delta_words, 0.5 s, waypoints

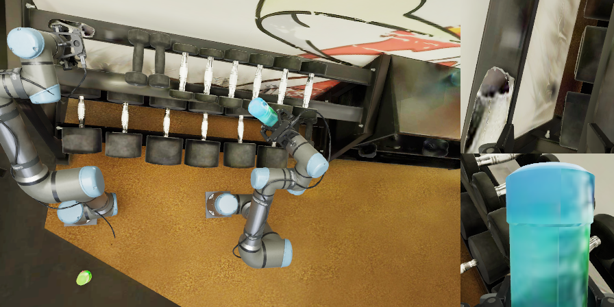R 414 981 357, -37 53 76, 55 -54 64, 66. L -309 1019 553, 13 88 46, 21 43 -88, 72. Camera 1757, 25 95 19, 97 -26 0

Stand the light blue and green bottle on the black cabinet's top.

R right 175 up 59 away 36 tipaway 9 cw 31 tipleft 5 close 40 L left 35 up 41 away 60 tipaway 13 cw 9 tipleft 13 open 1
